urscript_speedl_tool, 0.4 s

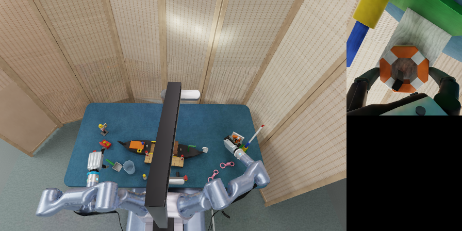R 468 1238 616, 64 21 74, -72 51 48, 71, tips 4 56 133, 5 145 141, -7 87 84, -25 86 81, -44 91 80. L -401 1160 445, 27 85 46, -19 -42 89, 98, tips -2 38 136, -2 153 144, 11 83 87, 29 83 82, 48 89 80. Camera 1333, 1 83 55, 100 -2 0

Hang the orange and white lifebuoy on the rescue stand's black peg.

speedl(in_tool([0.001, 0.000, 0.000, 0.00, 0.00, 0.00]), a=5) # right
rq_move(4) # right
set_thumb([0.001, -0.018, -0.002]) # right
set_index([0.001, 0.022, -0.002]) # right
set_middle([0.000, 0.000, 0.000]) # right
set_ring([0.000, 0.000, 0.000]) # right
set_little([0.000, 0.000, 0.000]) # right
speedl(in_tool([0.000, 0.000, 0.000, 0.00, 0.00, 0.00]), a=5) # left
rq_move(0) # left
set_thumb([0.000, 0.000, 0.000]) # left
set_index([0.000, 0.000, 0.000]) # left
set_middle([0.000, 0.000, 0.000]) # left
set_ring([0.000, 0.000, 0.000]) # left
set_little([0.000, 0.000, 0.000]) # left
